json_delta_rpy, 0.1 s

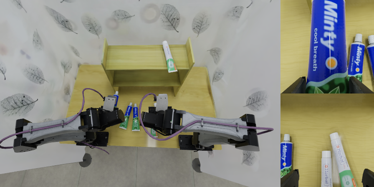R 139 -73 215, 62 6 -79, 6 -100 -4, 58. L 143 174 170, 62 -5 -79, -10 -100 -2, 38. Camera -74 -3 896, 40 4 -92, 4 -100 -2

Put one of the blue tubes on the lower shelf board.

{"right": {"position": {"x": -12.9, "y": 3.6, "z": -22.6}, "rotation": {"roll": -0.2, "pitch": 0.0, "yaw": 0.2}}, "left": {"position": {"x": -0.5, "y": -7.3, "z": 2.9}, "rotation": {"roll": 0.0, "pitch": -0.4, "yaw": -0.9}, "grip": 0.00}}
